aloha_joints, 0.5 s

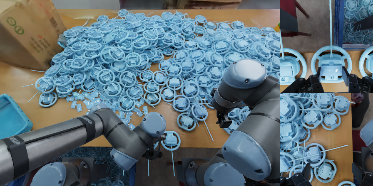R joints -50 -49 -132 -98 79 130, 251 -340 202, 0 -25 -97, -100 -1 0, 87. L joints -136 -90 -135 -44 90 -224, 166 -58 42, 0 -1 -100, 4 100 -1, 48. Camera 60 -13 762, 46 0 -89, 0 -100 0
[-2.369, -1.569, -2.362, -0.777, 1.569, -3.904, 0.55, -0.876, -0.861, -2.299, -1.717, 1.372, 2.260, 0.99]

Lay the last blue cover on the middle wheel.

[-2.373, -1.576, -2.361, -0.778, 1.574, -3.913, 0.65, -0.876, -0.862, -2.299, -1.717, 1.372, 2.260, 1.00]
